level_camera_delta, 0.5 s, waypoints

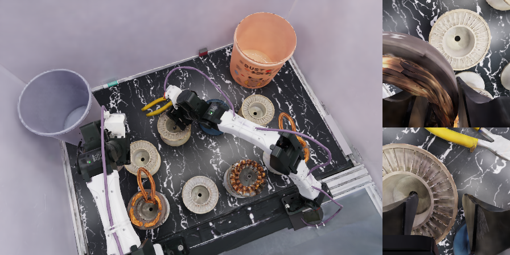R -44 953 360, -58 73 36, 54 2 84, 59. L -228 821 171, 2 90 43, 100 -2 -2, 34. Camera 1045, 0 95 31, 100 0 0

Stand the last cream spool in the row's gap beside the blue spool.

R503454499505501506501 L500500500500500500466
